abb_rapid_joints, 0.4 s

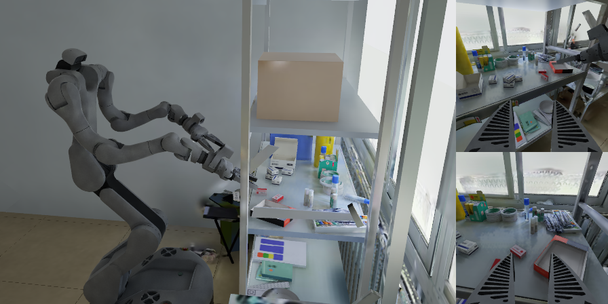R joints -61 1 -3 -84 0 -45 1, 559 -180 105, 88 7 -47, 7 -100 0, 70. L joints 90 24 -6 -121 -11 45 -35, 359 163 137, 76 -51 -41, -56 -83 0, 78. Base. Camera 589 -1774 828, -9 94 -34, 100 9 0
T_ROB_R: MoveAbsJ [-60.7,1.2,-3.1,-84.0,-0.3,-45.5,1.0], vmax, fine, tool0;
T_ROB_R: g_MoveTo 69.9;
T_ROB_L: MoveAbsJ [90.5,23.6,-6.2,-120.7,-11.3,45.1,-35.2], vmax, fine, tool0;
T_ROB_L: g_MoveTo 77.8;
Set_base [0.0,0.0,0.0];

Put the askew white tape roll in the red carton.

T_ROB_R: g_MoveTo 70.1;
T_ROB_L: g_MoveTo 79.8;
Set_base [18.9,6.5,0.0];
